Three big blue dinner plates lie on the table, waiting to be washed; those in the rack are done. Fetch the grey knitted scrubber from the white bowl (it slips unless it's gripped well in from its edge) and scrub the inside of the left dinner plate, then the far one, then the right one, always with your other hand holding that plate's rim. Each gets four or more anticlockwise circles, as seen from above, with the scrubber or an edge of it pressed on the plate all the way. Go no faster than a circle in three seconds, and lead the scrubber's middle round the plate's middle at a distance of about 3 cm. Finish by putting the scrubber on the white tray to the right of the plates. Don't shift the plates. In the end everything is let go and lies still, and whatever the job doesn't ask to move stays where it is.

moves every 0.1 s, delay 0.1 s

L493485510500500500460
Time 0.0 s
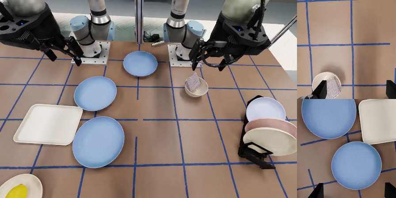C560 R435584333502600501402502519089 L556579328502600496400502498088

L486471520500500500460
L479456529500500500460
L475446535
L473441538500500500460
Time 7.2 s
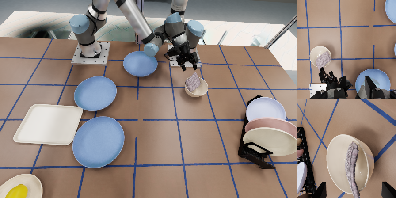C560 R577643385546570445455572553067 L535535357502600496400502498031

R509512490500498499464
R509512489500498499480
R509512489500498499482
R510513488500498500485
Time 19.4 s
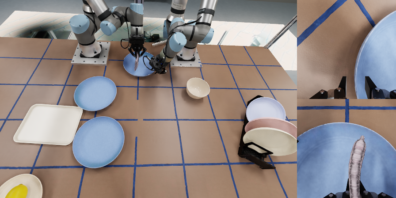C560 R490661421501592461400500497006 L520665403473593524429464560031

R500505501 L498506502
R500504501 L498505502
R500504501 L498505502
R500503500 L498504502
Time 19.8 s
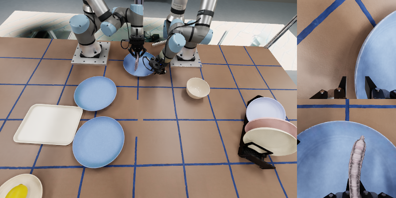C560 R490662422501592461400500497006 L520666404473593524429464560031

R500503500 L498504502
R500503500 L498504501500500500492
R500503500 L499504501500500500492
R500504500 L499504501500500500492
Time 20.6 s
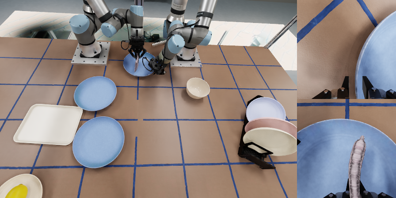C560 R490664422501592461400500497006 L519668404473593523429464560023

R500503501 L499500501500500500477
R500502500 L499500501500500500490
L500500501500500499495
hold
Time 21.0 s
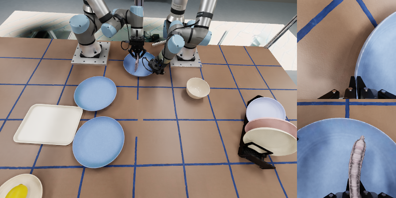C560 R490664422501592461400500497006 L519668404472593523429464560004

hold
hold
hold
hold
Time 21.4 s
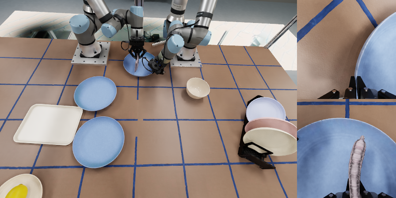C560 R490664422501592461400500497006 L519668404473593523428464560004

R505501496
R509501492
R513500488
R515500486
R518500489
R520500492
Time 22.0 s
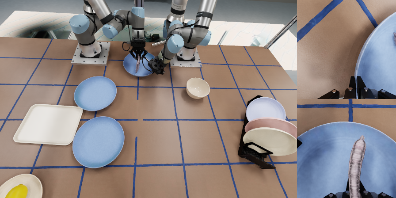C560 R493664419501592461400500497006 L519668404473593523428464560004

R522500496
R522500498
R522500504
R521500509
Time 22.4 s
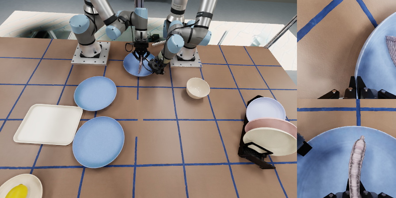C560 R498664418501592461400500497006 L519668404473593523428464560004

R520499513
R519500515
R514500518
R510500520
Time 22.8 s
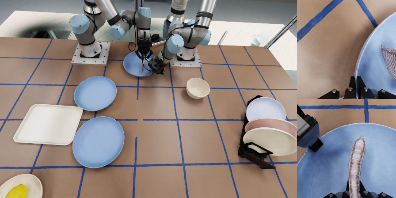C560 R503664420501592461400500497007 L519668404473593523428464560004

R507500522
R504500523
R499500522
R494500522
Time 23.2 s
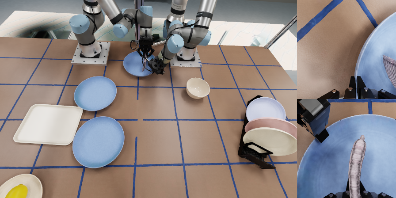C560 R504664425501592461400500497006 L519668404473593523428464560004

R490500521
R488500520
R484500516
R481500512
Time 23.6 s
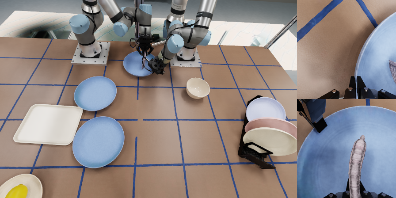C560 R503664430502592461400500497006 L519668404473593523428464560004

R478500509
R478500507
R478500502
R478500497
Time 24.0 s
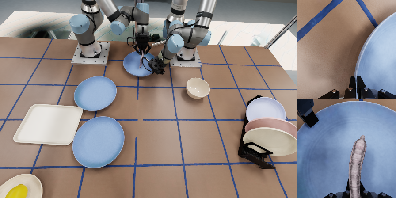C560 R497664432501592461400500497006 L519668404473593523428464560004

R479500492
R480500490
R483500486
R487500483
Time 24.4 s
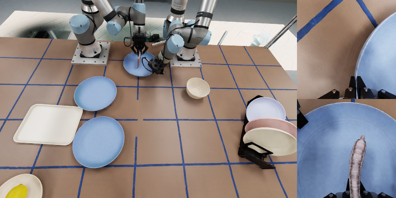C560 R493664431501592461400500497006 L519668404473593523428464560004

R490500480
R492500479
R497500479
R501500479
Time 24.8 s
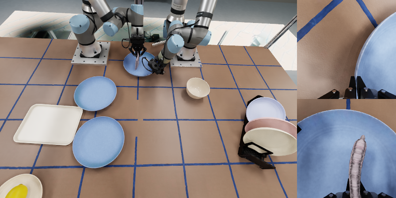C560 R491664426502592461400500497006 L519668404473593523428464560004

R506500479
R508500480
R514499483
R517499486
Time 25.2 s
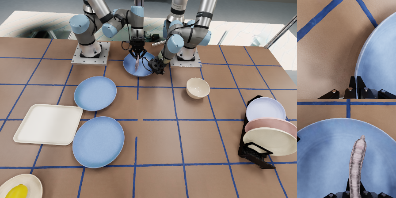C560 R491664421501592461400500497006 L519668404473593523428464560004

R520499488
R521500491
R522500496
R522500501
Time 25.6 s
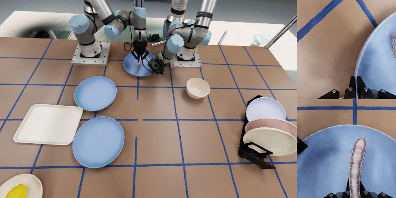C560 R496664418501592461400500497006 L519668404473593523428464560004

R523500505
R522500507
R519500512
R516500516
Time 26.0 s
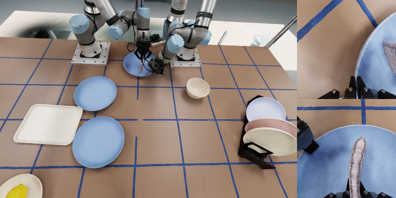C560 R501664419501592461400500497006 L519668404473593523428464560004

R513500519
R511500520
R506500522
R501500522
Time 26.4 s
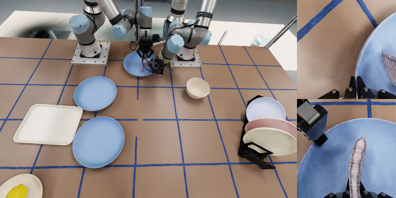C560 R504664423501592461400500497006 L519668404473593523428464560004

R497500523
R494500522
R489500520
R485500517
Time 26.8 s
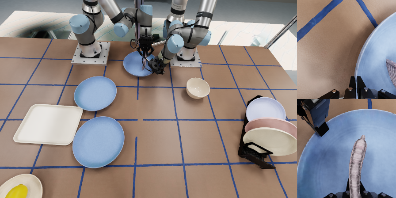C560 R504664428501592461400500497006 L519668404473593523428464560004

R482500515
R480500513
R479500508
R478500504
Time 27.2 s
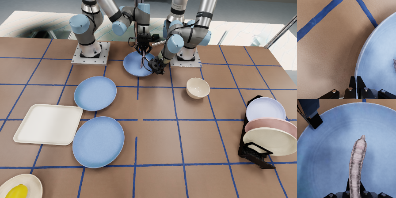C560 R500664432502592461400500497006 L519668404473593523428464560004

R477500499
R478500497
R480500492
R482500488
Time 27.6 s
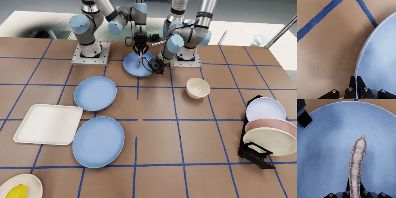C560 R495664432501592461400500497006 L519668404473593523428464560004

R484500484
R486500482
R491500480
R495500479
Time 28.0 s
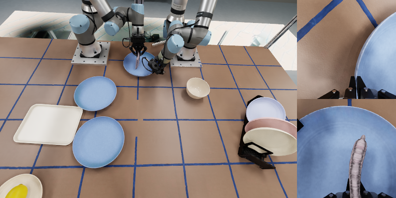C560 R491664428502592461400500497006 L519668404473593523428464560004

R499500478
R501500478
R507500480
R512500482
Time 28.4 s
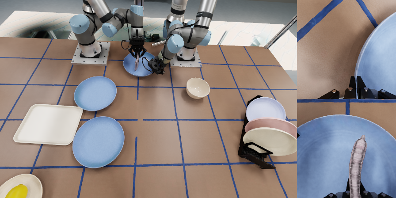C560 R491664423501592461400500497006 L519668404473593523428464560004

R516499483
R518499485
R520499490
R522500495
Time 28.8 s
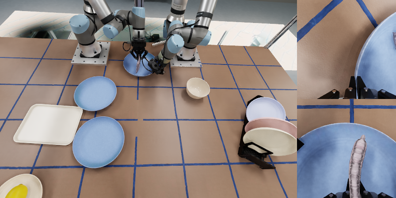C560 R494664419501592461400500497006 L519668404473593523428464560004

R523500498
R523500501
R521500506
R519500511
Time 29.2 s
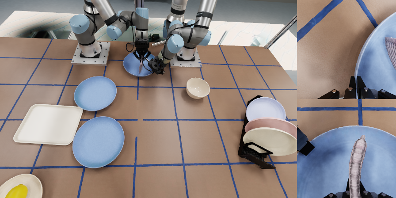C560 R499664418501592461400500497006 L519668404473593523428464560004

R518500515
R516500516
R512500519
R508500521
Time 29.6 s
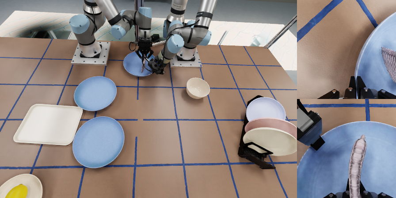C560 R503664421501592461400500497006 L519668404473593523428464560004

R504500523
R501500523
R496500522
R491500520
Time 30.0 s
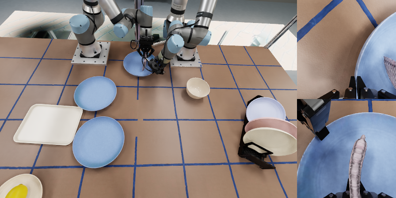C560 R504664426501592461400500497006 L519668404473593523428464560004

R487500519
R485500518
R482500513
R479500510
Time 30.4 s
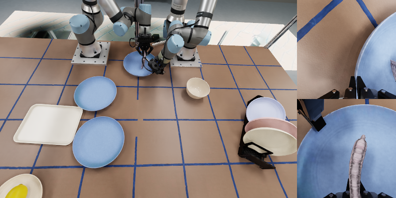C560 R502664430502592461400500497006 L519668404473593523428464560004

R477500506
R477500504
R478500498
R479500493
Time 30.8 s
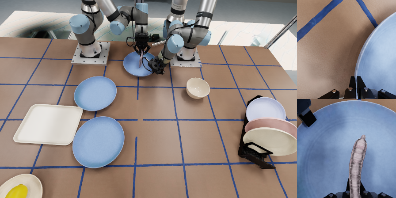C560 R497664432501592461400500497006 L519668404473593523428464560004

R480500489
R482500487
R486500484
R490500481
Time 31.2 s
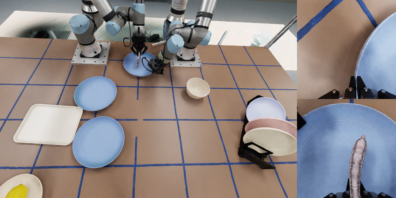C560 R492664430502592461400500497006 L519668404473593523428464560004

R493500479
R495500478
R500500479
R504500480
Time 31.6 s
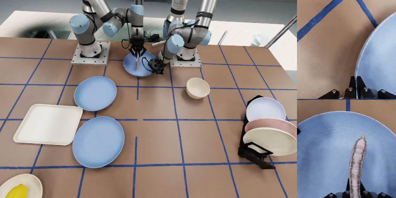C560 R491664425502592461400500497006 L519668404473593523428464560004

R509500480
R512499481
R516499485
R519500488
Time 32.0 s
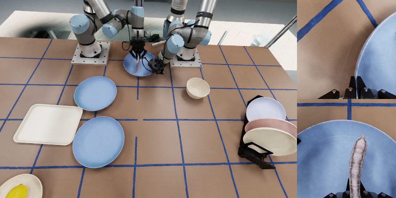C560 R492664420501592461400500497006 L519668404473593523428464560004

R522500492
R522500494
R522500499
R522500505
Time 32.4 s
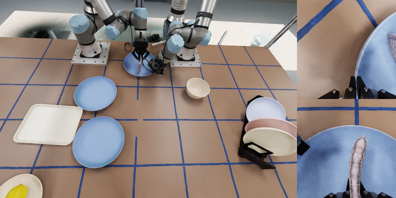C560 R497664418501592461400500497006 L519668404473593523428464560004

R522500509
R520500511
R517500515
R513500518
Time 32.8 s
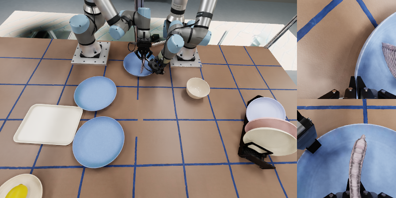C560 R502664419501592461400500497006 L519668404473593523428464560004

R510500521
R508500522
R502500522
R498500522
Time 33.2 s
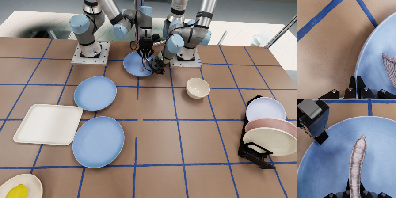C560 R504664424501592461400500497006 L519668404473593523428464560004

R493500522
R491500521
R486500518
R483500515
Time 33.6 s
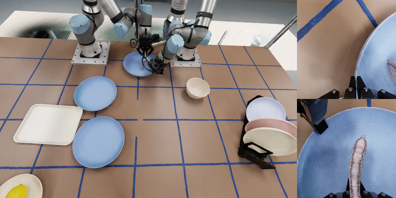C560 R503664429501592461400500497006 L519668404473593523428464560004

R480500512
R479500510
R478500505
R478500500
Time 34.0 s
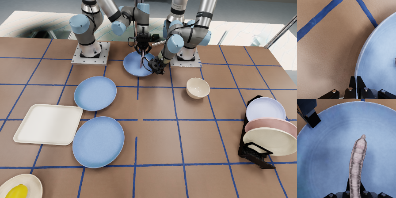C560 R499664432501592461400500497006 L519668404473593523428464560004

R477500496
R478500493
R481500489
R484500485
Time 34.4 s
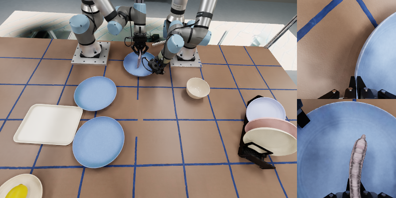C560 R494665431501592461400500497006 L519668404473593523428464560004

R487499481
R489500480
R494500479
R499500479
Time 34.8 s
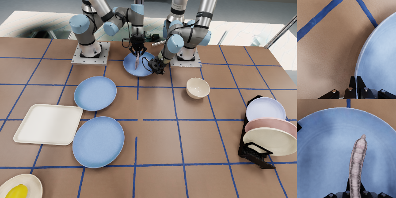C560 R491664427502592461400500497006 L519668404473593523428464560004

R503499478
R505499479
R511499481
R515499484
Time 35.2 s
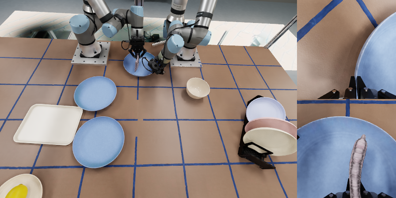C560 R491664422501592461400500497006 L519668404473593523428464560004

R519500486
R520500487
R521500492
R522500497
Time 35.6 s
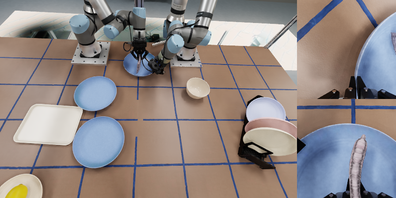C560 R495664419501592461400500497006 L519668404473593523428464560004

R523501501
R522500504
R520500509
R518500514
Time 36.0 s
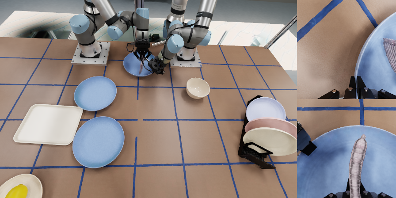C560 R500664418501592461400500497006 L519668404473593523428464560004

R516500517
R514501519
R509500521
R504500522
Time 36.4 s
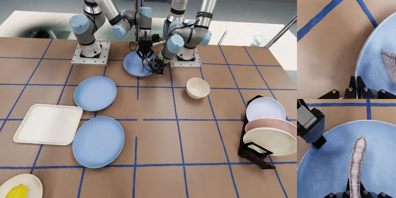C560 R504664422501592461400500497006 L519668404473593523428464560004

R500500524
R498500523
R493500521
R489500518
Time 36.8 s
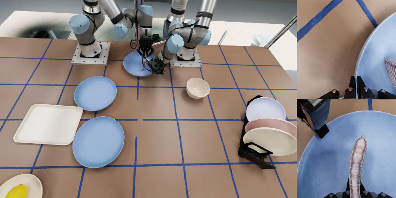C560 R504665427501592461400500497006 L519668404473593523428464560004

R487500515
R485500513
R486500512
R488500509
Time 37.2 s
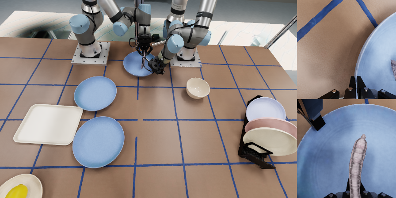C560 R502664431502592461400501497006 L519668404473593523428464560004

R488485509
R488470509
R491471507
R494477504
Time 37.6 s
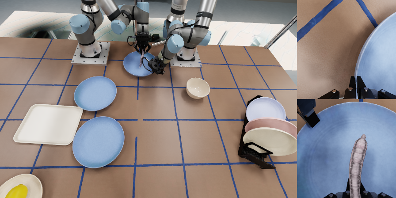C560 R499662433501592461400500497006 L519668404473593523428464560004

R498486502
R499493500
R500500500
R500500500
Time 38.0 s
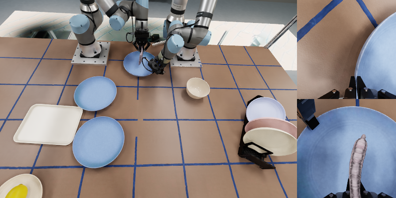C560 R497658434501592461400500497006 L519668404473593523428464560004

hold
hold
hold
hold
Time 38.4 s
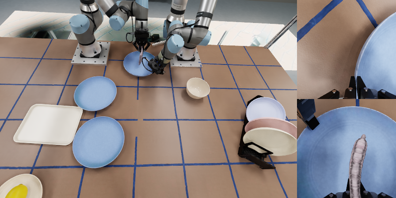C560 R497658434501592461400500497006 L519668404473593523428464560004

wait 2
R500498500 L501500500500500500527
R500497500 L501500500500500500527
R500494500 L501499500500500500527
R500491500 L501499500500500500527
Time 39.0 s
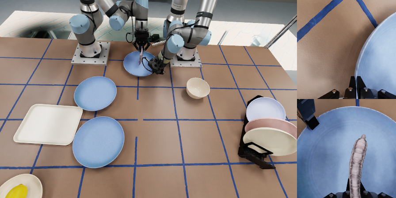C560 R497658434501592461400500497006 L519668404473593523428464560010

R495481497 L506487497500500500516
R488472495 L512476494
R479463491 L520464492
R471457488 L528455489
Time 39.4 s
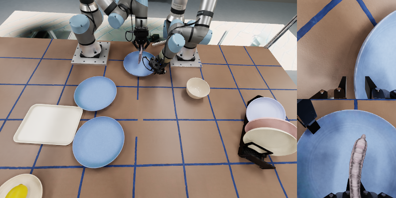C560 R496654433501592461400500497006 L520666404473593524428464560031

R465454487 L534450490
R461453486 L538448490
R459452485 L542447491
R458453484 L544448491
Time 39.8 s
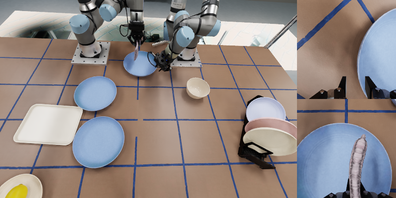C560 R488644430501592461400500497006 L528655402473593524428464560031

R467464488 L534460494
R477476492 L523473496
R487486496 L513484498
R493493498 L507492498
